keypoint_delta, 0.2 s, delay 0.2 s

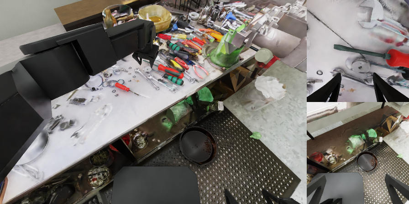R 249 429 -35, 1 64 77, 100 0 -1, 99. L -30 465 468, 1 100 0, 94 -1 -34, 53. Base. Camera 504, 1 87 49, 100 -1 0

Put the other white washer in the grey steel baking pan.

R500500500505500500496500500 L500502499502501498494500502 B500500500
